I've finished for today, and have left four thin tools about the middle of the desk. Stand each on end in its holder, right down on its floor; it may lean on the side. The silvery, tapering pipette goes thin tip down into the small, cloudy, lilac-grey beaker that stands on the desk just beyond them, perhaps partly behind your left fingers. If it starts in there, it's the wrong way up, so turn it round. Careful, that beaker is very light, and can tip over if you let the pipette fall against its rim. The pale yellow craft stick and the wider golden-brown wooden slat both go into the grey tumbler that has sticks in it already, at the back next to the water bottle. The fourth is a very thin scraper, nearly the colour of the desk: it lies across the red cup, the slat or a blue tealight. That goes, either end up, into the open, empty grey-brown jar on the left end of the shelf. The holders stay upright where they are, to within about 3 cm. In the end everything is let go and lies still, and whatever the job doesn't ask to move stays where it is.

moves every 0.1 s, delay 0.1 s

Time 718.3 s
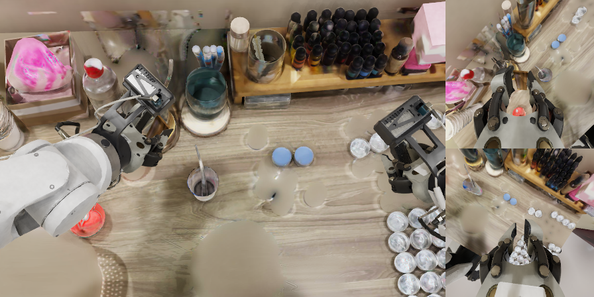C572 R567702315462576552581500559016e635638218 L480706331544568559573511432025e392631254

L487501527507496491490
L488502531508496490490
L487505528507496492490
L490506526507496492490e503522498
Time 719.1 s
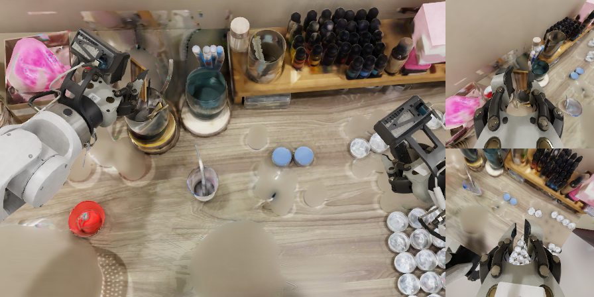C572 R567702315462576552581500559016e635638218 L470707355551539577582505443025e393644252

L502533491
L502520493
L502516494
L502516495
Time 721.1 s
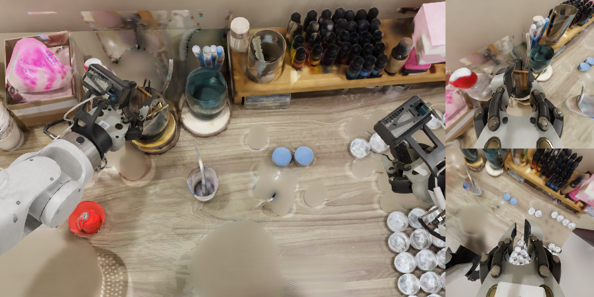C572 R567702315462576552581500559016e635638218 L471725351551539577582505443025e398654252

L501501499
hold
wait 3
L500500499500500500514
L500500500500500500509
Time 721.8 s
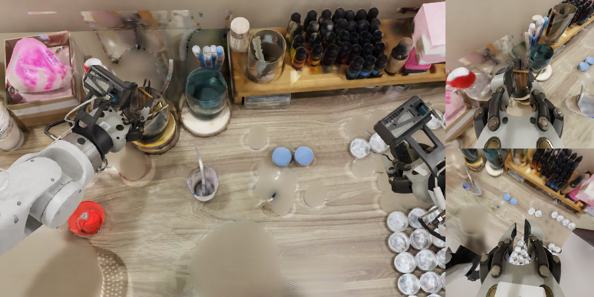C572 R567702315462576552581500559016e635638218 L471725350551539577582505443026e398654252

L500500500500500500505
hold
hold
hold
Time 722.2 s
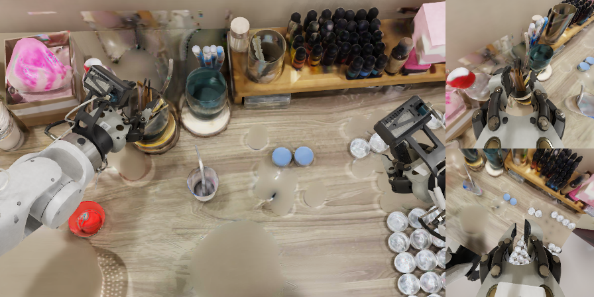C572 R567702315462576552581500559016e635638218 L471725350551539577582505443034e397654252

L503477504
L505453508
L504459509
L501483505
hold
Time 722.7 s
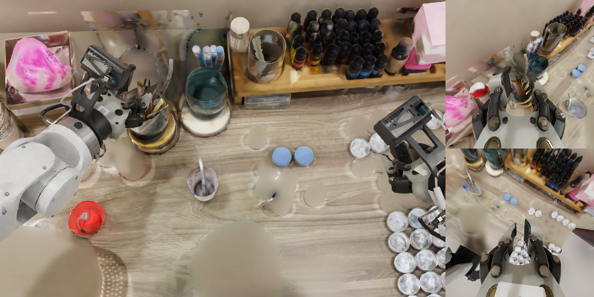C572 R567702315462576552581500559016e635638218 L473714352552539576582505442034e395649252

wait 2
L506499487494498497500
L513497473488496494500
L513494480492498495500
L512498480492498496500
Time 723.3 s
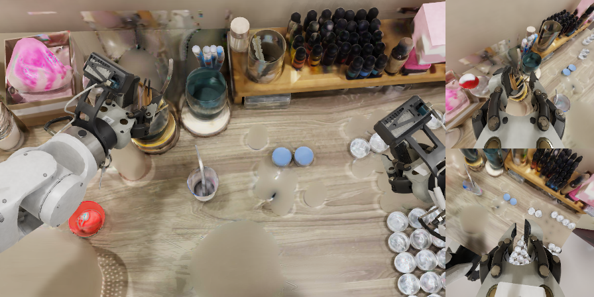C572 R567702315462576552581500559016e635638218 L476714346551544574584495445034e393648250

L513503474488496494500
L513501479492499495500
L511505480492498496500
L512510475489496494500
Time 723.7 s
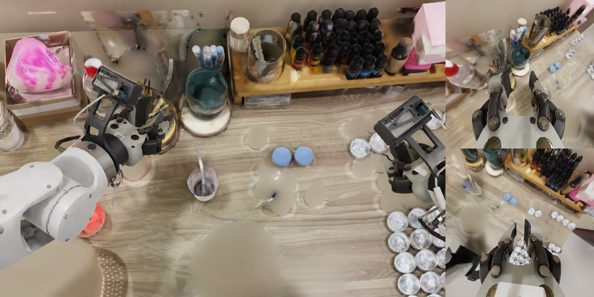C572 R567702315462576552581500559016e635638218 L480715338551550570585483450034e392649249

L512507480492499495500e499510494
L509509484493498496500e500511494
L509512484491497495500
L511514482491498495500
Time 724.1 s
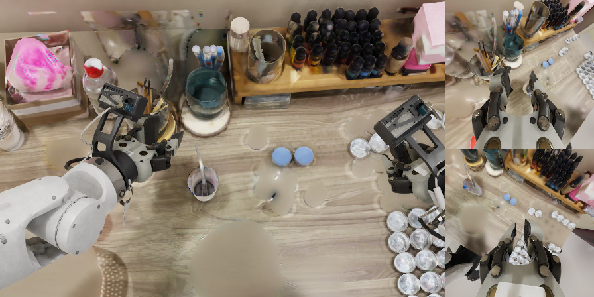C572 R567702315462576552581500559016e635638218 L484719330552555565585471457034e392652247

L507506491496499498500
L506505493496499498500
L506507493495499497500
L505508493496499498500
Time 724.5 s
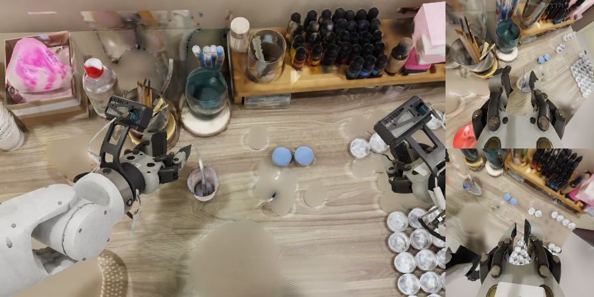C572 R567702315462576552581500559016e635638218 L487723325553559561585464461034e392654246

L504506494497499498500
L503505495497499498500
L503505496497499498500
L504504497498499498500
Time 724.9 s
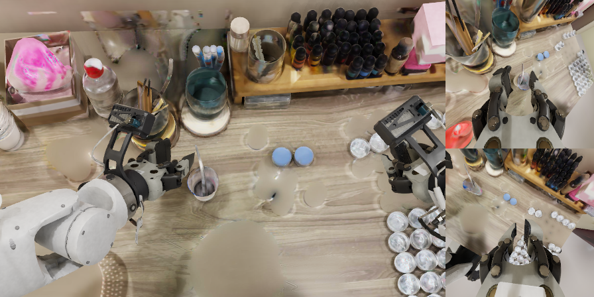C572 R567702315462576552581500559016e635638218 L488726322554560559584460464034e393655246

L504504496498499498500
L503503497
hold
hold
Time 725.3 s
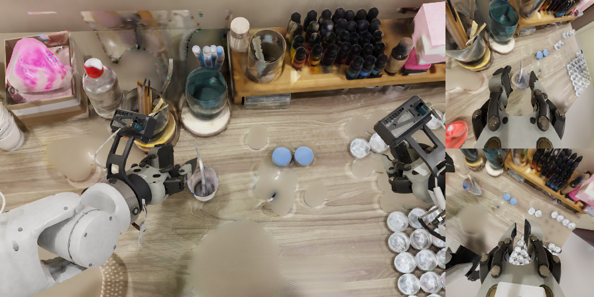C572 R567702315462576552581500559016e635638218 L489727321554561558584457466034e393657246

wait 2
L505504505
L508509508
L509509508
L507508506
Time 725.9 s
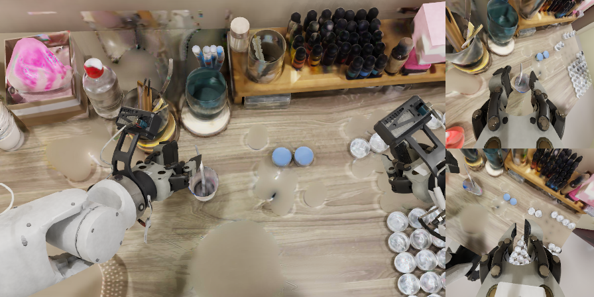C572 R567702315462576552581500559016e635638218 L491730323554561558584457466034e396658248

L506506505
L505506504
L504505503
L504505503
